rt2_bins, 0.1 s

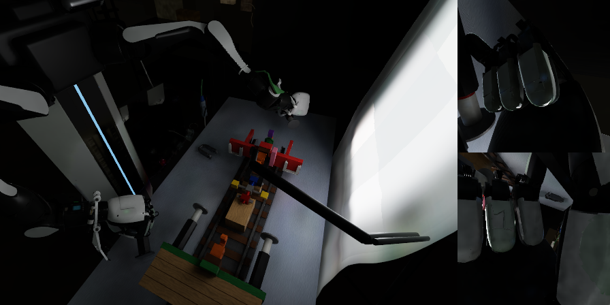R 260 -204 60, -22 30 -93, -67 -74 -8, 28, tips 39 95 68, 40 41 73, 23 74 8, 39 72 -5, 53 72 -17. L 473 516 100, -18 26 -95, 82 57 0, 28, tips 29 -100 73, 31 -45 74, 20 -74 9, 32 -73 -5, 47 -73 -20. Camera 619 -317 679, -32 60 -73, 88 47 0

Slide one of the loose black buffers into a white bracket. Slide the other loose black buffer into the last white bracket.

0 128 129 129 135 132 121 254 128 128 128 128 128 128 128 128 128 128 128 128 128 128 128 135 120 133 128 129 124 254 128 128 128 128 128 128 128 128 128 128 128 128 128 128 128
